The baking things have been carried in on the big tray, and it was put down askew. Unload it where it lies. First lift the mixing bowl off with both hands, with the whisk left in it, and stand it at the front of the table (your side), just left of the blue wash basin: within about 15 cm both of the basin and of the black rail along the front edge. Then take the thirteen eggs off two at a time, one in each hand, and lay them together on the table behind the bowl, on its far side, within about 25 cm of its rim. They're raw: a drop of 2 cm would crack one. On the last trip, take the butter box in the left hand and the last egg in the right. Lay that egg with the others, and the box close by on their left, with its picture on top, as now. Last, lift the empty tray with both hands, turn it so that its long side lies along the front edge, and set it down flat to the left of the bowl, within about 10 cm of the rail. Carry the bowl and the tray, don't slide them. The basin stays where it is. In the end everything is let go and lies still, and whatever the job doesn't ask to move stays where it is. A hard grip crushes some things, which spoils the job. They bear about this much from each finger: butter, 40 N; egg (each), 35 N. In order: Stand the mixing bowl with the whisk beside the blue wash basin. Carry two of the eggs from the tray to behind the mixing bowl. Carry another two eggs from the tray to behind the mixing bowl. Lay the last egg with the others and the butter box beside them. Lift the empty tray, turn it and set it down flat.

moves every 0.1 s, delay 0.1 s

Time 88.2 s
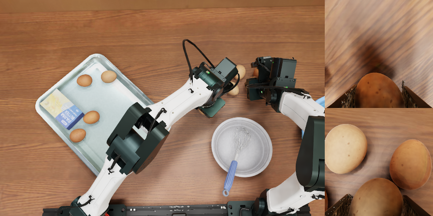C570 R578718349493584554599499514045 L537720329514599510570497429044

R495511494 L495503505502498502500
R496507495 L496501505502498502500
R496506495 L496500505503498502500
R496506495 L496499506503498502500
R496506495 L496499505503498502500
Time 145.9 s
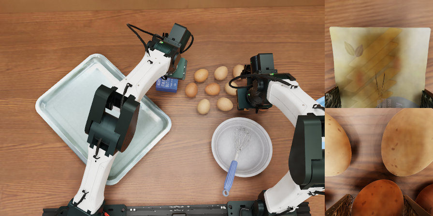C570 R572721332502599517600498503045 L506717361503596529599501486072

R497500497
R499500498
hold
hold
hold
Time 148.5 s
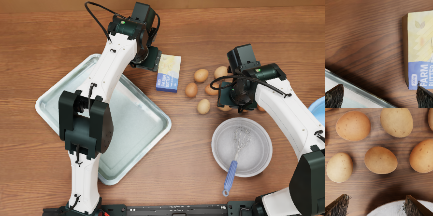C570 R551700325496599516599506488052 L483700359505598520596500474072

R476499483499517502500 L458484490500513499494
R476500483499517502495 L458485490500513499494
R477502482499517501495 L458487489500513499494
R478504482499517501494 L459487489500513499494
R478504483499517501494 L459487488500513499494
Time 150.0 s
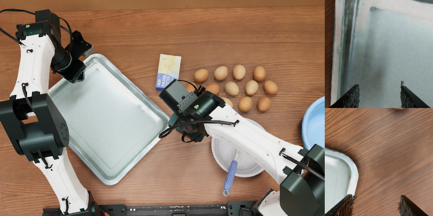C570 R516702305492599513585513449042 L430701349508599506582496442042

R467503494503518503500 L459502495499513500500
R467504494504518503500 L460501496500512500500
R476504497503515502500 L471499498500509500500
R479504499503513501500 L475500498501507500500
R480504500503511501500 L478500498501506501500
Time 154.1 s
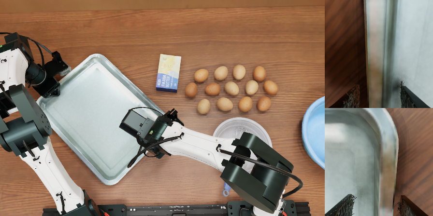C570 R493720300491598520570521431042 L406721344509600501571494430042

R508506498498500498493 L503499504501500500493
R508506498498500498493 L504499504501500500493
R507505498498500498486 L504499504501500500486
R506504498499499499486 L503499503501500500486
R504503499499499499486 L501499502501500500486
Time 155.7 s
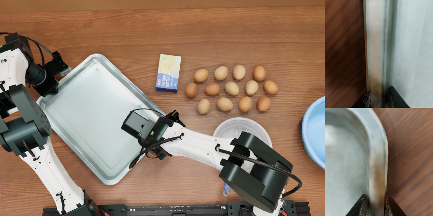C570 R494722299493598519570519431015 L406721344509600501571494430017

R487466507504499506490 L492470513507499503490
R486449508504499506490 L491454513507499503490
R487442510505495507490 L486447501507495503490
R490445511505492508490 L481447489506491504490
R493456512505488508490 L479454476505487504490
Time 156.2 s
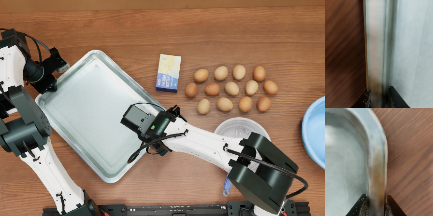C570 R496715301494598519571517432015 L407716345511599502572493431017

R493461512504486507490 L477460464503485504490
R494468511504485507490 L479469457502484503490
R495474511503486506490 L483475456501484503490
R497477510503486505490 L487478455501484503490
R497478510503486505490 L489478455500485502490
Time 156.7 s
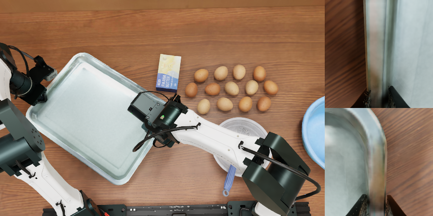C570 R498709305489598517582518446015 L403710331510599503584493446017

R497479511504486504490 L490478455501484502490
R496480512504485504490 L491478455501484503490
R496480514504485504490 L492479454502484503490
R495480515504485503490 L493479454502483503490
R493480516504485503490 L494481454502483503490
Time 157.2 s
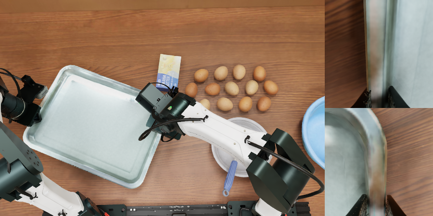C570 R500708308485598512592518464014 L401708313510599503593492465017

R491482516504485503490 L494483455502483503490
R490486516504484503490 L495486455502483504490
R489489515503484502490 L495487455501483504490
R489493514503484502490 L497491455501483504490
R488496513502485502490 L497494456501483504490
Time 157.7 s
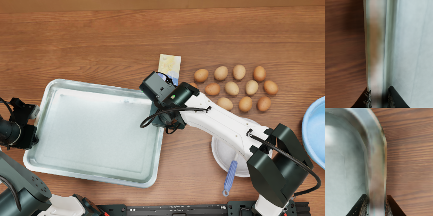C570 R500706312482598509597519486014 L403707295510599506599491487017

R489504511502487501490 L498502463501486504490
R490509509502489501490 L497507470501488505490
R492514506501493501490 L495510481501492505490
R493515503501496501490 L493510489500495505490
R495514499 L491507494500497505490
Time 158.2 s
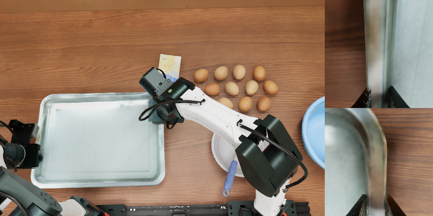C570 R499711316481598507598519501014 L405713284509599508600491502017

R496514496 L491507494499499505490
R496513495 L491507494499499504490
R496514495 L490508494499499504490
R497509495 L490504494498499504490
R497509494 L491503494498499504490
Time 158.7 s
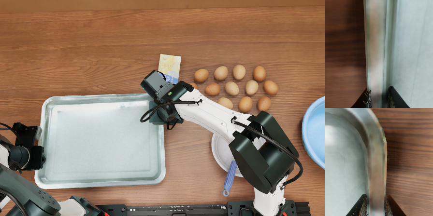C570 R499717317480598508598519503014 L405718284508599509600491503017

R496509494 L490503495498500504490
R496509494 L490504495498500504490
R495509492 L491503496498500504490
R494508491 L492502497498501504490
R493508491499500500490 L493502497498501504490
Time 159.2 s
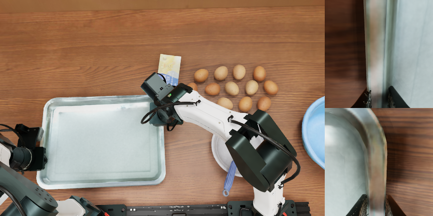C570 R499720317480598508598519503014 L406721284508599509600491503017

R493506491 L492500497498501504490
R494505491 L492500496498500504490
R494505491 L492500496498500504490
R494505491 L492500496498500504490
R493504491 L492500496498500504490
R493504491 L492500496498500504490
R493504492 L492500496498500504490
R494504492 L492500496498500504490
R494503492 L492500496498500504490
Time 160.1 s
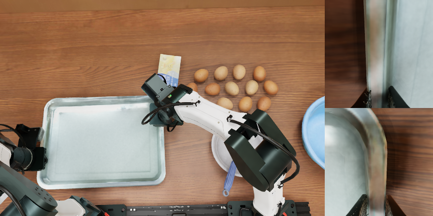C570 R499721316480598508598520502014 L405721284508599509600492503017

R494501493 L492499496499500503490
R494501493 L492499496499500503490
R494500494 L493499496499500503490
R494500494 L493499497499500503490
R494500494 L493499497499500503490
R494500494 L494499497499500503490
R494500494 L494499497499500503490
R495500494 L494499497499500503490
R495500494 L494499497499500503490
R495500494 L494499497499500503490
R495500494 L494499497499500503490
R495500494 L494499497499500503490
R495500494 L494499497499500503490
R495500494 L494499497
R495500494 L494499497
R497500497500499500514 L497500498499500501514
R500500499500500500510 L500500500500500500510
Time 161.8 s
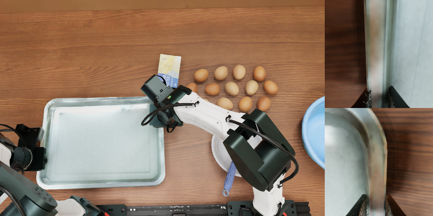C570 R499722316481598507598519502015 L405721284507599509600493503018

R501499501500500500527 L500500500500500500526
R505498506500502501519 L504500498500500498519
R505498507500502501510 L506500497499500497510
R505498506 L506500497499500497500
R504497507 L506499497499500497500
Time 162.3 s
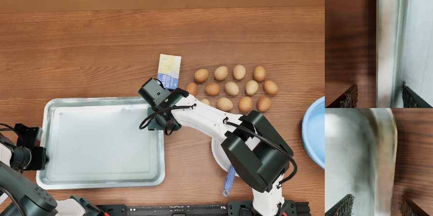C570 R497722314481598507598519504043 L403721284504600509600496503045

R505497507 L506499498499500497500
R499489510503502503500 L499492503502500500500
R495481514505501505500 L490485509505500504500
R493466516507501507500 L487472513506500506500
R492452519509501508500 L485458515507500507500
R502443516508501507507 L494452517507500505506
R513440512506500505507 L505454517505500503506
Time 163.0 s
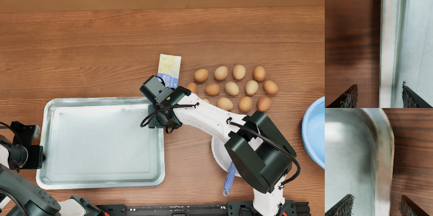C570 R498718315479597509598521503045 L402715285502599511600498503047

R523448506504500503512 L515462514503500500511
R524456503502499502509 L517467513502499499509
R515467503502498502500 L510475511502498500505
R513472502502498502500 L510477510502498500500
R512473502502498502500 L511477509
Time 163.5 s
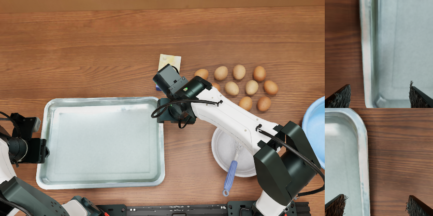C570 R507706315481598507598519501058 L408705287505600508600495502059

R514471502503499502500 L512476509502499500500
R511472503503499502500 L508477510503498501500
R513471502503499502500 L510475512503498501500
R517469503503499502500 L513473513503498501500
R511471505504499503500 L509476513503499502500
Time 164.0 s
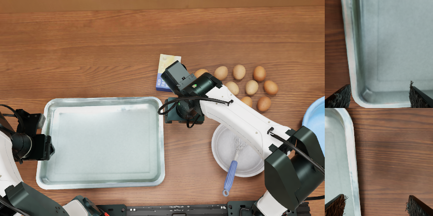C570 R513702313483599504599517501058 L414700288508600505600492502059

R504475507505499504500 L502482510504498502500
R499481506505499504500 L499487507504498502500
R498482506505499504500 L499489505503499502500
R499482506505499503500 L499489505503499502500
R499483506504499503500 L499489505503499502500
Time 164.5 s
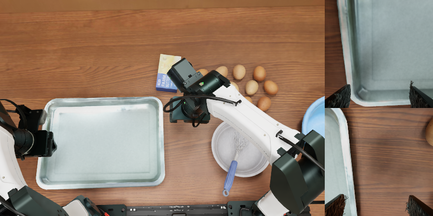C570 R516699313483598504599517501058 L416698289507600506600492503059

R499485506504500503500 L499490505503500502500
R499490504503500502500 L500494503
R499495501 L500497502
R499498501
hold
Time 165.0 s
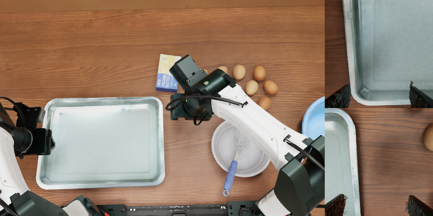C570 R516695314480598507598520502058 L415695291505599509600494503059

hold
hold
hold
hold
hold
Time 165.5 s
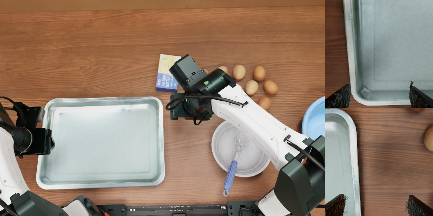C570 R516695314480598508598520503058 L415695291505599509600494503059

hold
hold
hold
hold
hold
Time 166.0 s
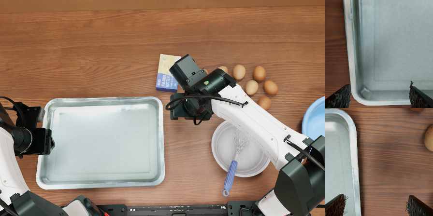C570 R516695314480598508598520503058 L415695291505599509600494503059

hold
hold
hold
hold
hold
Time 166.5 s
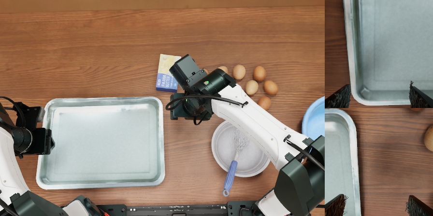C570 R516695314480598508598520503058 L415695291505599509600494503059

done
